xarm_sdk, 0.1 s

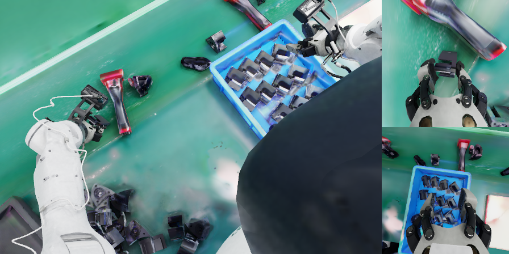R 408 -428 216, 70 13 -71, 17 -99 -1, 61. L 589 142 33, 32 -35 -88, -90 -39 -18, 46. Camera 172 79 992, 24 -17 -95, -57 -82 0
right.set_servo_cartesian([408.2, -428.4, 215.7, -179.5, -45.0, 9.5])
right.set_gripper_position(428)
left.set_servo_cartesian([589.3, 142.1, 33.3, -168.6, -26.6, -71.8])
left.set_gripper_position(324)

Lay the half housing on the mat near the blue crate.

right.set_servo_cartesian([408.4, -428.4, 215.8, -179.5, -45.0, 9.6])
right.set_gripper_position(433)
left.set_servo_cartesian([585.9, 143.4, 41.6, -168.9, -26.3, -71.8])
left.set_gripper_position(0)
